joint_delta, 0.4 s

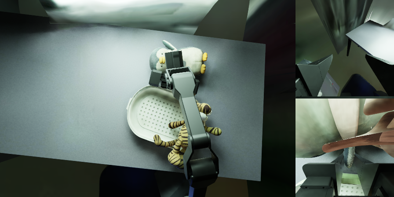R joints -35 133 109 -55 5 21, 394 -547 22, 11 -18 -98, -84 -54 1, 18. L joints 0 70 74 -44 1 1, 356 246 280, 77 -2 -64, -3 -100 0, 86. Camera 360 -332 852, 7 -11 -99, -69 -72 4

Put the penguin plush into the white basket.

R488497565431498489482
